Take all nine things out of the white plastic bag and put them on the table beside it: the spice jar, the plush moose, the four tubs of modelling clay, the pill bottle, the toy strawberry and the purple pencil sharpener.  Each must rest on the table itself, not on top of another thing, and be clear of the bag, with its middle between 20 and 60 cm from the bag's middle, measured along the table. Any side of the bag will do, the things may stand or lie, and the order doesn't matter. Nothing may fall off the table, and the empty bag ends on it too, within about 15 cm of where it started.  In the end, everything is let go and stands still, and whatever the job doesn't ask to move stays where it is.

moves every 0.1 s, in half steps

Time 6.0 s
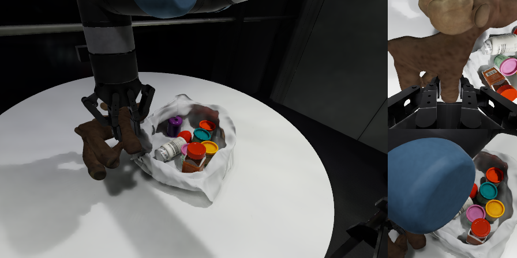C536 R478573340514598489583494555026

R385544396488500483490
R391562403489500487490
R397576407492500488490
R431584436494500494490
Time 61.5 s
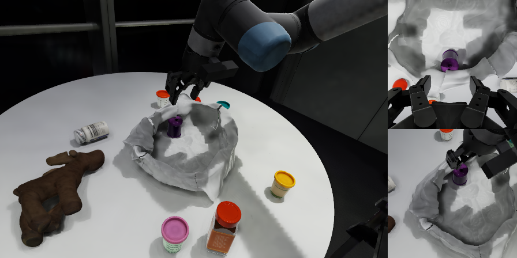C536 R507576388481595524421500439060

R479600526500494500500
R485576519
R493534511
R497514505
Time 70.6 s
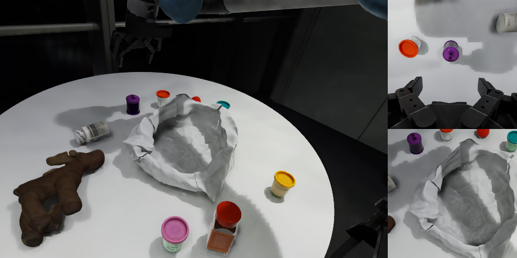C536 R468564417480595524422499437085

done
